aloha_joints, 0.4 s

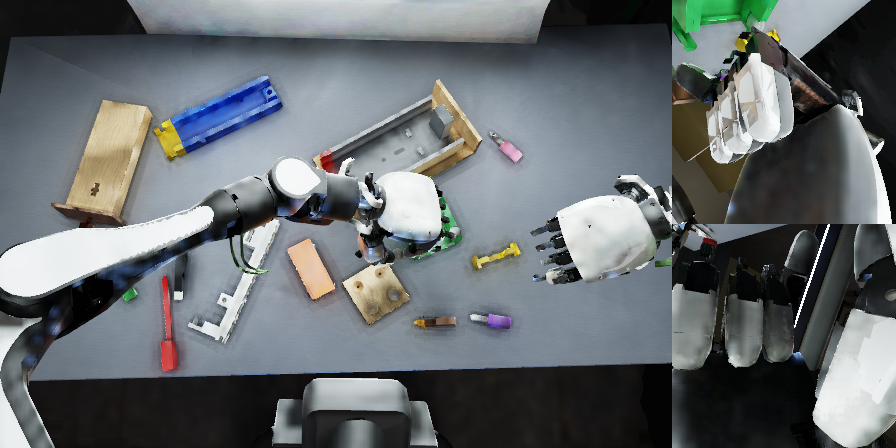R joints -49 -47 86 -89 90 -21, 314 -296 130, -49 -4 -87, 11 -99 -1, 32, tips 39 100 69, 40 44 76, 25 72 4, 39 72 -9, 55 69 -26. L joints 26 -92 85 103 -33 -28, 355 -70 51, -69 -13 -71, 19 -98 0, 14, tips 31 -89 67, 31 -50 67, 17 -69 6, 32 -69 -7, 46 -70 -20. Camera 155 8 867, 29 2 -96, 0 -100 -2
[0.458, -1.608, 1.486, 1.797, -0.569, -0.485, 0.14, 0.031, -0.089, 0.067, 0.031, -0.050, 0.067, 0.017, -0.069, 0.006, 0.032, -0.069, -0.007, 0.046, -0.070, -0.020, -0.850, -0.814, 1.506, -1.551, 1.567, -0.369, 0.32, 0.039, 0.100, 0.069, 0.040, 0.044, 0.076, 0.025, 0.072, 0.004, 0.039, 0.072, -0.009, 0.055, 0.069, -0.026]

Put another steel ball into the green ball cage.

[0.427, -1.678, 1.552, 1.853, -0.596, -0.487, 0.00, 0.031, -0.089, 0.067, 0.031, -0.050, 0.067, 0.017, -0.069, 0.006, 0.032, -0.069, -0.007, 0.046, -0.070, -0.020, -0.850, -0.814, 1.506, -1.551, 1.567, -0.369, 0.39, 0.039, 0.100, 0.069, 0.040, 0.045, 0.076, 0.025, 0.072, 0.004, 0.039, 0.072, -0.009, 0.054, 0.069, -0.026]
